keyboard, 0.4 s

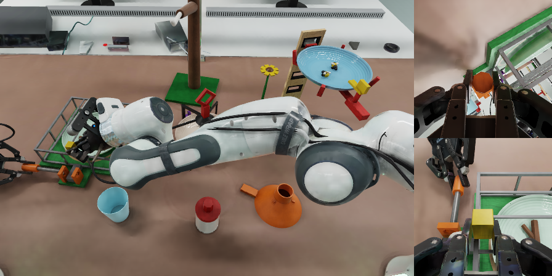R -371 632 485, -80 58 11, 14 0 99, 22. L -516 685 453, 84 51 20, 12 -52 84, 23. Camera 728, 2 76 65, 100 -3 0

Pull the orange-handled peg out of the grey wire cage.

R> x22 L> a12 w2 x23
